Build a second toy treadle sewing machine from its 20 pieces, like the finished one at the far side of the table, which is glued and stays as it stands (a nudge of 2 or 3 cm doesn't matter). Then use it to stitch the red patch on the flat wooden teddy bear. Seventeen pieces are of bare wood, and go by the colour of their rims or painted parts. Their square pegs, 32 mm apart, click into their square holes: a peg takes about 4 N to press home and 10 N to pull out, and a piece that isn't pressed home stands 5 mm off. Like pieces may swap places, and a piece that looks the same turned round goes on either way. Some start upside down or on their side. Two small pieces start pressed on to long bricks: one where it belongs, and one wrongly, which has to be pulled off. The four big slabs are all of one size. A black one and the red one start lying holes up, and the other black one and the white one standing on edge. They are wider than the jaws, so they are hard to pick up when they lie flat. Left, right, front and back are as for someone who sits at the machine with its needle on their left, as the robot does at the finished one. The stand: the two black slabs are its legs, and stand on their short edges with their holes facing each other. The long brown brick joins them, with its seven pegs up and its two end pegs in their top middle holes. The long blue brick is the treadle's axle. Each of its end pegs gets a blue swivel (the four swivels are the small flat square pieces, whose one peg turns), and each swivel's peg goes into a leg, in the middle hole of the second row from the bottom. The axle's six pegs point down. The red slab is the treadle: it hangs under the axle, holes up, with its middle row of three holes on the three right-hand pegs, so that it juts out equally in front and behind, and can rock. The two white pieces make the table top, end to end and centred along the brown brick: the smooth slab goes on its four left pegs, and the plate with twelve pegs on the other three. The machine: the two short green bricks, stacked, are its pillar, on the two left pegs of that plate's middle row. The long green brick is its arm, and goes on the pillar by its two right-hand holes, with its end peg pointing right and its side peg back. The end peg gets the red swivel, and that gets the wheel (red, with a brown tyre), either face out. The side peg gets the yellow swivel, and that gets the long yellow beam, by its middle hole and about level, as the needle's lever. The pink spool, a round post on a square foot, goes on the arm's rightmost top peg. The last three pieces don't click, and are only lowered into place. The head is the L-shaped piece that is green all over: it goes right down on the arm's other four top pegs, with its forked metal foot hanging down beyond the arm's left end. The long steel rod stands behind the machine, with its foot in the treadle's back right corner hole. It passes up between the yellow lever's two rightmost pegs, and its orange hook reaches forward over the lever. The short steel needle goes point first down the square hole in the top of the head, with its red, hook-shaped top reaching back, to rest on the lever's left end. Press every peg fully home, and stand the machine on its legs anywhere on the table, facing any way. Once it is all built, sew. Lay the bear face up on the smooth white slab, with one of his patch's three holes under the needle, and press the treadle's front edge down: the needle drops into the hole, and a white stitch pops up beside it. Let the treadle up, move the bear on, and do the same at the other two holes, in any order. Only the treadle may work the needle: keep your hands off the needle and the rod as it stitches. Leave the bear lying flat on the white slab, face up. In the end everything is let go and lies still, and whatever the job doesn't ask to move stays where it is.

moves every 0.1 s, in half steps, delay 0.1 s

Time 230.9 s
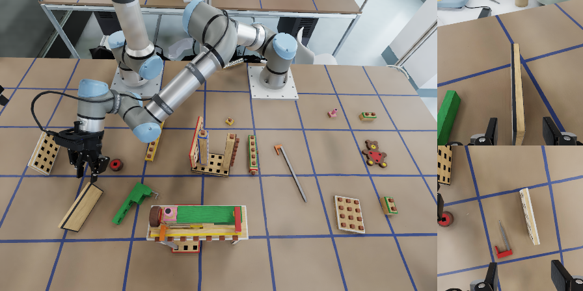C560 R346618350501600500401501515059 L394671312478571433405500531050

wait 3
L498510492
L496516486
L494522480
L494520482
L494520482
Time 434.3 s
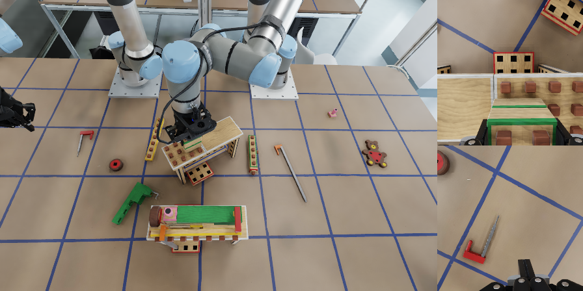C560 R346652350500600500414500449000 L484646340499600500415499448064

hold
hold
hold
L500500498500500500524
L500500498500500500524
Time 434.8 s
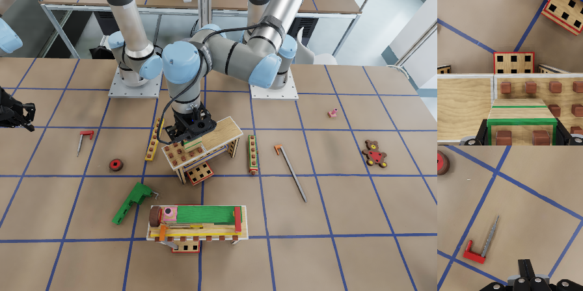C560 R346652350500600500414500449000 L484646340499600500415499448064

L500500498500500500524
L500500500500500500524
L500500500500500500521
L500498500500500500506
hold
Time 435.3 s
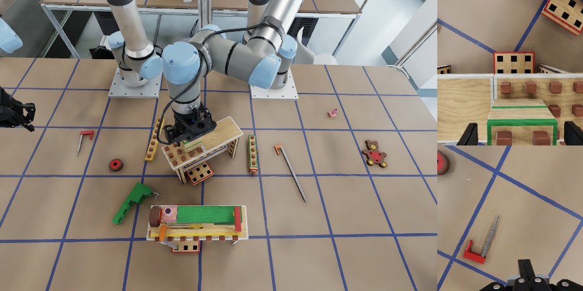C560 R346652350500600500414500449000 L484647340499600500415500448088

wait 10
L500482500
L500462500
L516434500500504500500
L532410500502506500500
L542422500504510500478
L548440500504510500478
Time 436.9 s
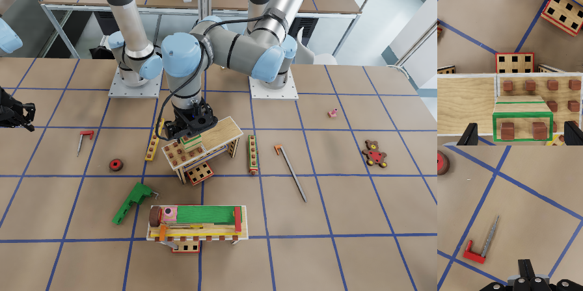C560 R346652350500600500414500449000 L486639340500600501414500449088

L550460500504512502478
L550476500504512502490
L550484500506512502490
L550490502506512502500
L550492502506512502500
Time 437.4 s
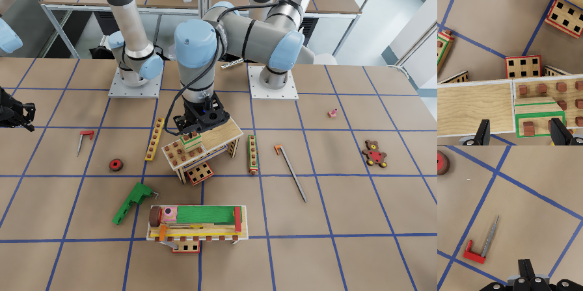C560 R346652350500600500414500449000 L494634339499600503411501455066

L542492502506512502500
L542494502504512502500
L544496502504512502500
L546498502504512502500
L548498502506512502500
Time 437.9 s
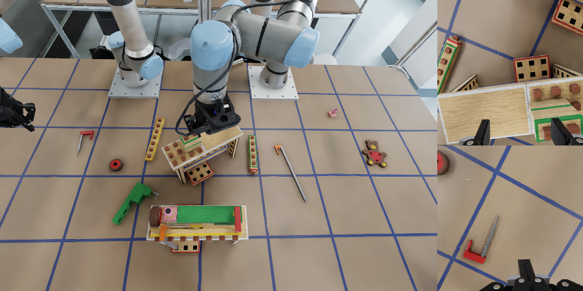C560 R346652350500600500414500449000 L500633339498600506409501460066

L548500502506512500500
L550500502506512500500
L550500502506512500500
L544500502504510502500
L544502502504510502500
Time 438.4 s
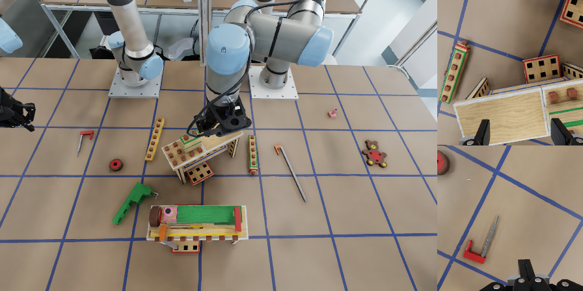C560 R346652350500600500414500449000 L507633339499600509406502466066

L544504502504510502500
L546506502506512502500
L548508502506512502500
L548508502506512502500
L548508502506512502500
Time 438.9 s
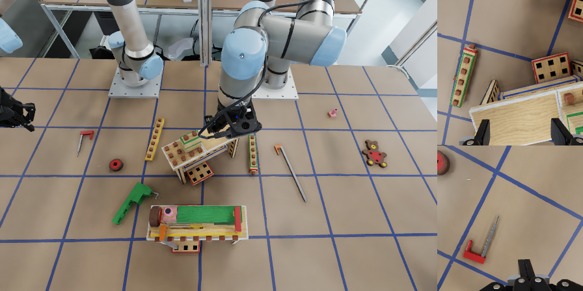C560 R346652350500600500414500449000 L515634339498599512404502472066

L548508502506512502500
L542508502504510502500
L540514502504512502500
L538518502504512500500
L538524502506512500500
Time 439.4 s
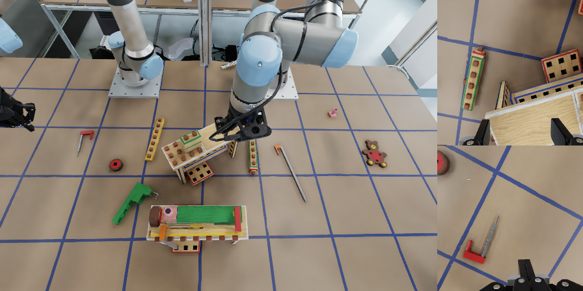C560 R346652350500600500414500449000 L521635339498599514403502477066

L540526502506512500500
L540530502506512500500
L540532502506512502500
L540534502506512502500
L534530500504510502500
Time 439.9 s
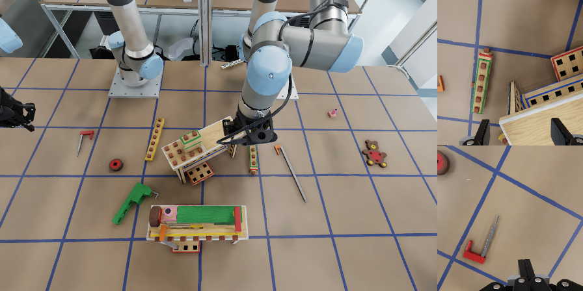C560 R346652350500600500414500449000 L527639339499599517401502484066

L530534500506510502500
L528536500506512502500
L526540500506512500500
L524544500506512500500
L524546500506512500500
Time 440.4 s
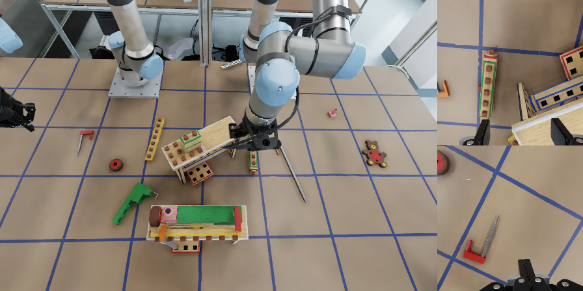C560 R346652350500600500414500449000 L531644339499598520401501490066

L524548502506512502500
L524548502506512502500
L522542502504512502500
L520542500504510500500
L520544500504510500500
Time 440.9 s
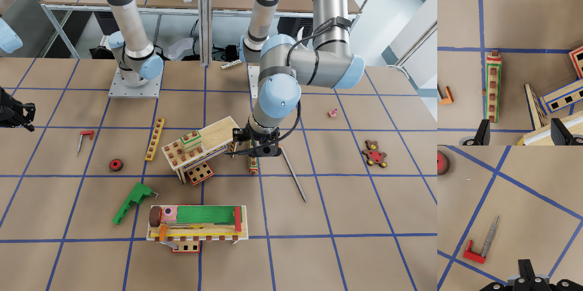C560 R346652350500600500414500449000 L535650340500598522400501496066

L520546500504508500500
L520548500504508500500
L520548500504508502500
L520548500504508502500
L520550500504508502500
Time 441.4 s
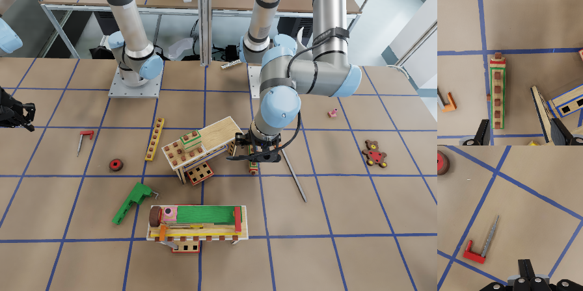C560 R346652350500600500414500449000 L538656339500597524400500500066

L518544502504508500500
L518544502502506500500
L518546502
L518546502
L518548500
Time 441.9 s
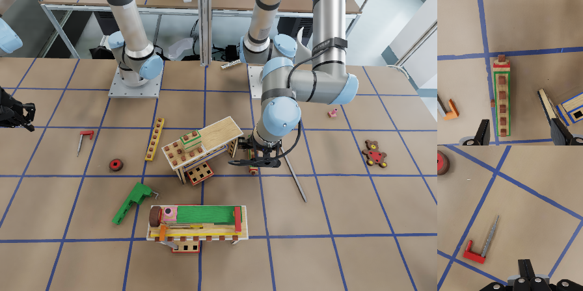C560 R346652350500600500414500449000 L540662339501597525400500503066

L518550500
L518550500
L518548502
L516544502
L514542504
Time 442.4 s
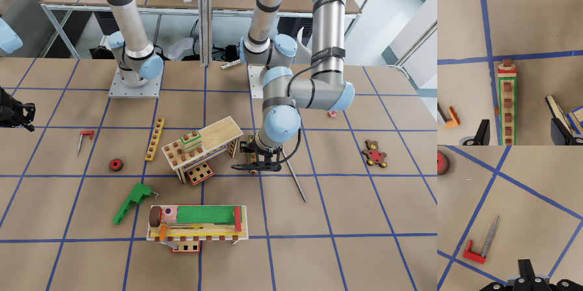C560 R346652350500600500414500449000 L543669339501597525400500504066

L512540504
L510538504
L508534504
L508532504
L506530504
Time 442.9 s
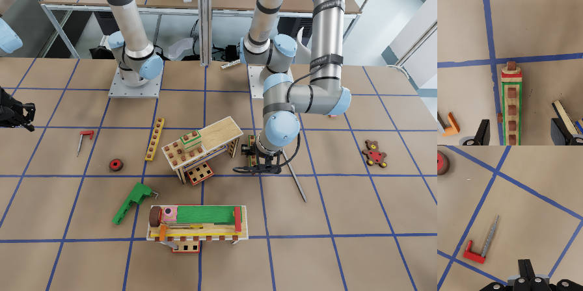C560 R346652350500600500414500449000 L544675340501597525400500504066

L506528504
L506524504
L504522504
L504520504
L504518504
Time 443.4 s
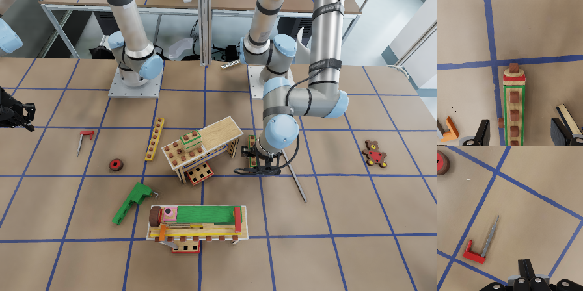C560 R346652350500600500414500449000 L545678340501597525400500504066

L504518504
L504516502
L502516502
L502514502
L502512502
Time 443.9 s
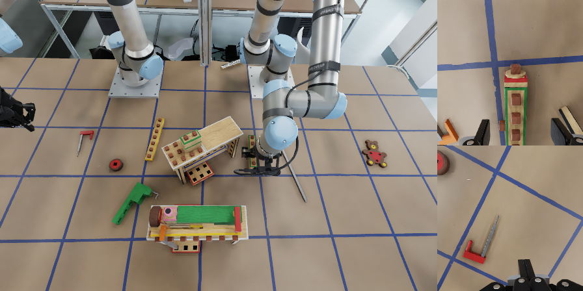C560 R346652350500600500414500449000 L546680340501597525400500504066

L502512502
L502512502
L502512502
L502512502
L502512502
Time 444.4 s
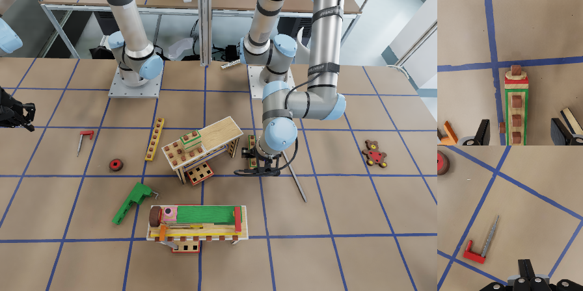C560 R346652350500600500414500449000 L546681341501597525400500504066

L502512504
L504512504
L504512504
L502510502
L502508502
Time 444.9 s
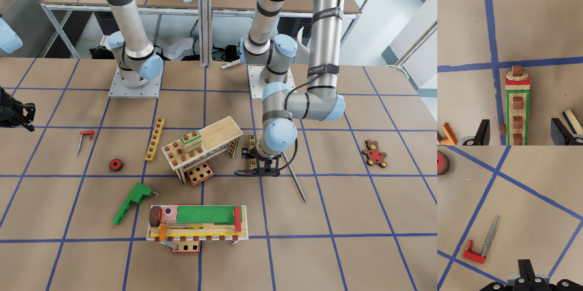C560 R346652350500600500414500449000 L546683341501597525400500504066

L500506502
L500504502
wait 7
L500510502
L500520504
L500528506
L500528506
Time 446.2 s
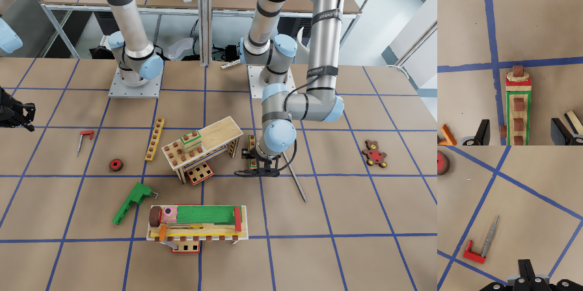C560 R346652350500600500414500449000 L546684341501597525400500504066

L500528506
L500528506
L500526506
L500526506
L500524506
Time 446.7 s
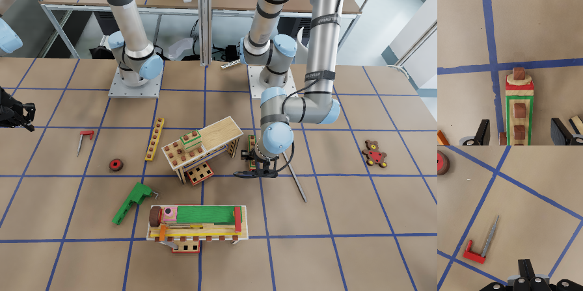C560 R346652350500600500414500449000 L546689342501597525400500504066

L500522506
L500520506
L500518506
L500516504
L500514504
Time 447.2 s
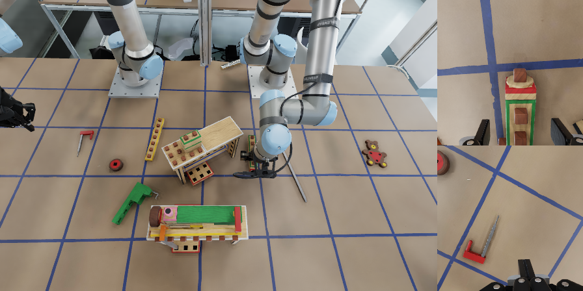C560 R346652350500600500414500449000 L546692343501597525400500504066

L500512504
L500512504
L500510502
L500510502
L500510502
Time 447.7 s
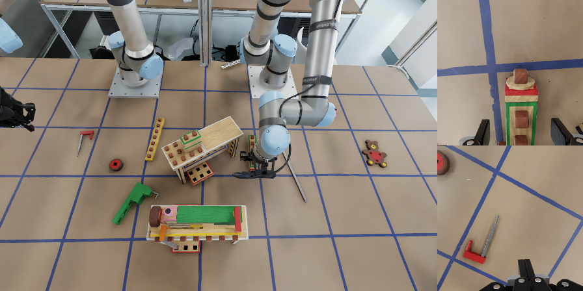C560 R346652350500600500414500449000 L546694344501597525400500504066

L500508502
L500508502
L500508502
L500508502
L500508502
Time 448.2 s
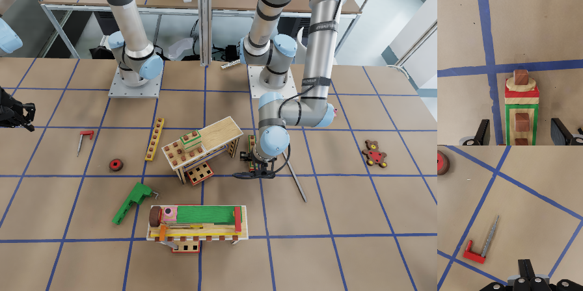C560 R346652350500600500414500449000 L546695344501597525400500504066

L500508502
L500508502
L500508502
L500506502
L500504502
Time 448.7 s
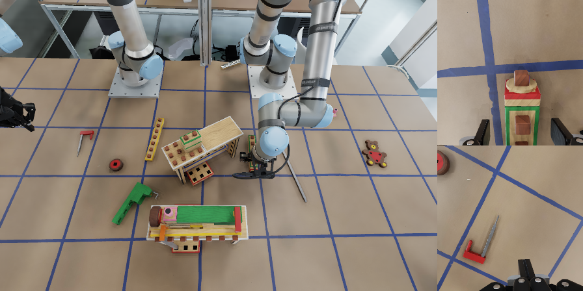C560 R346652350500600500414500449000 L546696344501597525400500504066

hold
L500502500502500500460
L500502500502500500460
L500500500502500500460
hold
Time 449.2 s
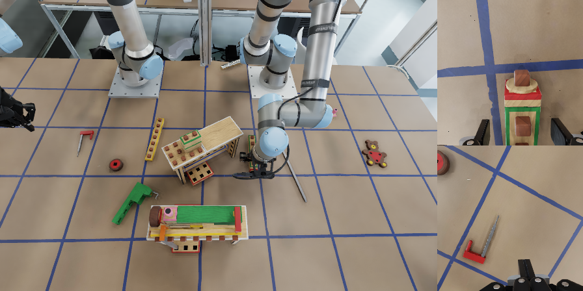C560 R346652350500600500414500449000 L546697345501597526400500504054

L500498498500500500460
L500500500500500500462
L500500500500500500468
L500500500500500500468
L500500500500500500468
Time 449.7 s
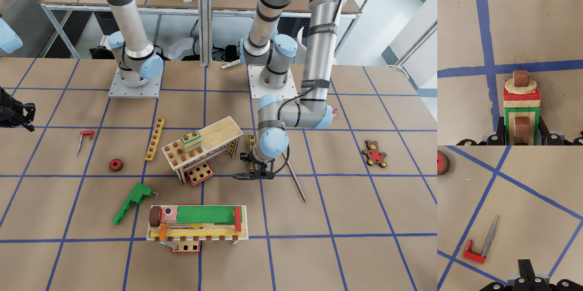C560 R346652350500600500414500449000 L546697345501597526400500504032

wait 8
R512504498500494500540 L500488500
R522510494500490500540 L500476500
R532514492498484500540 L500464500
R538518492498482500540 L504456496498502500490
R542520492498480500540 L510452492498504500490
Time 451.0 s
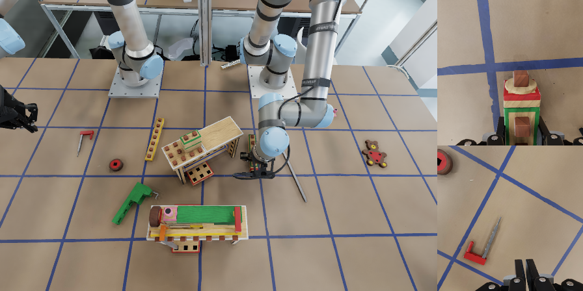C560 R349654349500600500416500445021 L546694345501596526400500504032

R544520490500480500540 L514452490498508500490
R544522490500478500540 L520452488498510500490
R546522490500478500540 L522454488500510500490
R540520492500480500540 L520458488500510500490
R538520492500482500533 L512458486500512500490
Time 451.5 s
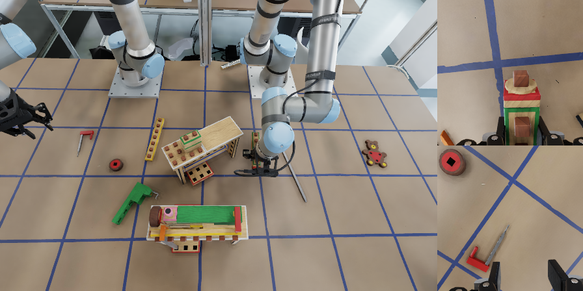C560 R355656348500600500422500437060 L548689343502597526400500507032

R538520494500482500519 L506456484500514500490
R538520492500482500508 L500454482498516500490
R540520492500482500505 L496452480498516500490
R540520492500480500500 L494452480498518500490
R540520492500480500500 L492452480498518500490
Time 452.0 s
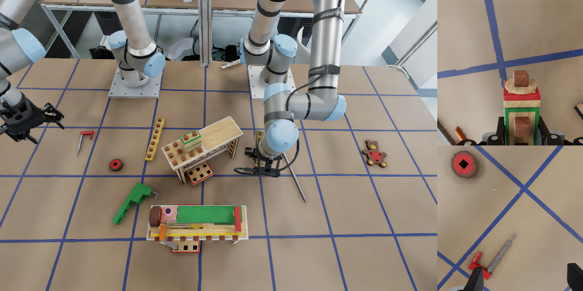C560 R361659347500600500429500430086 L549682341504597525401500515032

R538520492500482500500 L492454480500516500490
R538520492500482500500 L488456482500516500490
R538520494500482500500 L482456484500516500490
R538520494502482500500 L478458484500516500490
R538520494502482500500 L474458484500518500490
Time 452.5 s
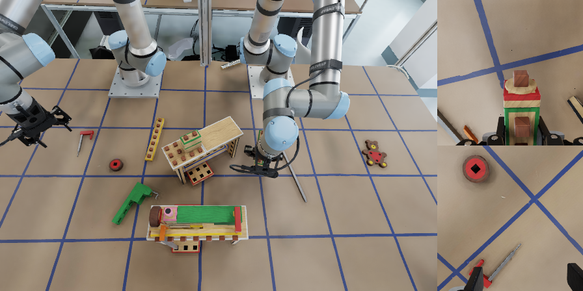C560 R367662345500600500436500423086 L547676338506597525403500524032

R538520492502482500500 L472458484498518500490
R538520492500482500500 L470460484498518500490
R538520492500482500500 L470460484500516500490
R530516494500484500500 L476468488500514500490
R530516494500484500500 L476470490500512500490
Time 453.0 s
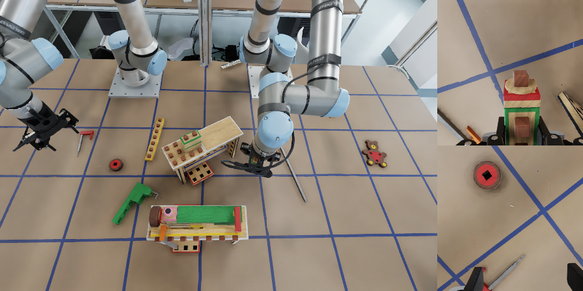C560 R372664344500600500443500418086 L544670336508597524405500532032

R532516494500484498500 L474470492500514500490
R534518494500484498500 L472468492500514500490
R536520494500482500500 L470466490500516500490
R538520492500482500500 L468464490500516498490
R538520492500482500500 L468464490500516498490
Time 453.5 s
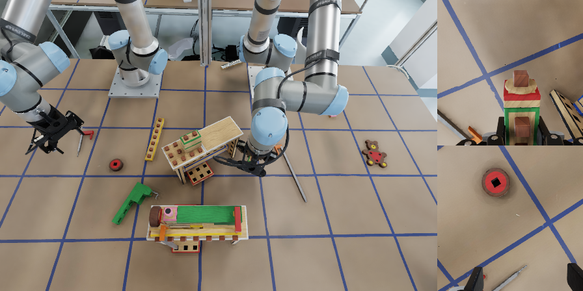C560 R377667343500600500451500413086 L539665334510597523408500539032

R538520492500482500500 L468462490500516498490
R530516494500486500500 L474470492500514500490
R530516494500486500500 L474470494500514500490
R532516494500484500500 L474470496500514500490
R534518494500484500500 L472466496500514500490
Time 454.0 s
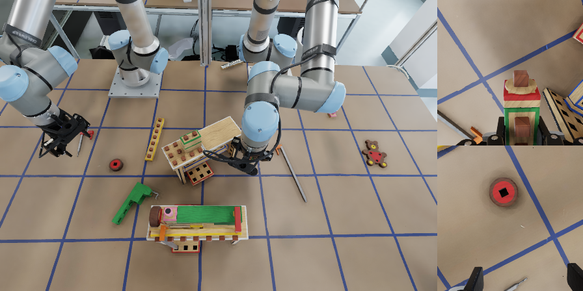C560 R382669342500600500457500410086 L535660333512597522411500545032

R536520494500482500500 L470464496500514500490
R538520494500482500500 L468464496500516500490
R538520494500482500500 L468462496500516500490
R538520492500482500500 L466462498500516500490
R530516494500486500500 L474470498500512500490
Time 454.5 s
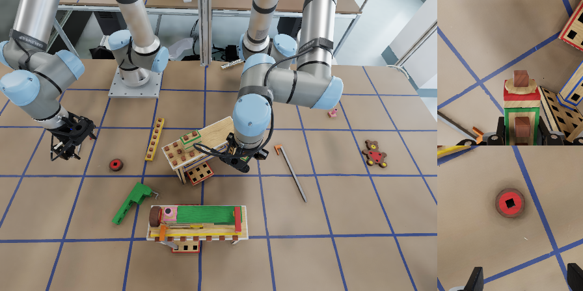C560 R387672341500600500467500406086 L531655332513597521415500553032

R530518494500486500500 L472470500500512500490
R530518494502484500500 L472470500500514500490
R534520494502484500500 L470468502500514500490
R536520494502482500500 L468466502500516498490
R536520492500482500500 L466466502500516498490
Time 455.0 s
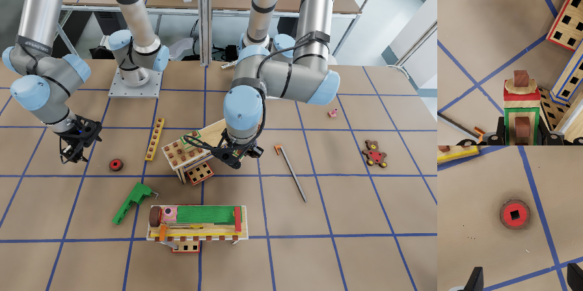C560 R392675340501600500473500404086 L527650332515597520418500558032

R536520492500482500500 L466464502500516498490
R536522492500482500500 L464464502502516500490
R530518494500484500500 L472472502502512500490
R526522496500486500500 L472472504502512500490
R524526496500488500500 L470472506500512500490
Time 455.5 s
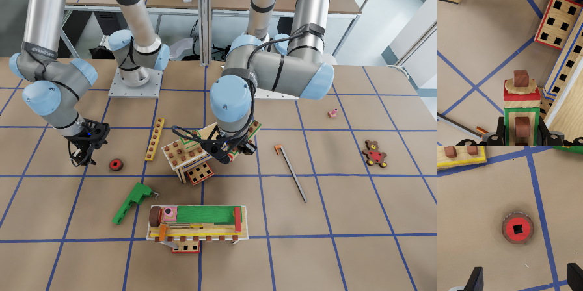C560 R397678339501600500483500401086 L521645333517597519424500564032

R522532496500490500500 L468470506500514500490
R522536496500490500500 L466468508500514500490
R522536496500490500500 L464468508500516500490
R522538496500488500500 L464468508500516500490
R522538498500488500500 L464468508500516500490
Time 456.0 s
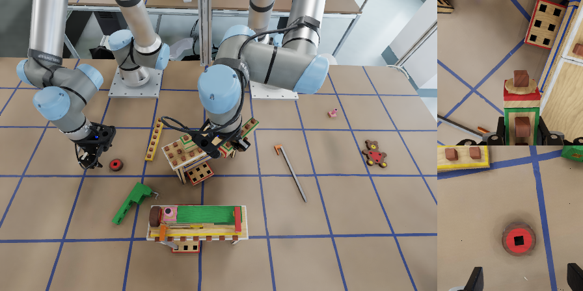C560 R400682338501600500488500401086 L517640334518597518428500570032

R518530498500490500500 L470474506500512498490
R514522500500494500500 L470474508500512498490
R508514500 L470474510500512498490
R504508500 L468472512500514500490
R502504500 L466472514500516500490
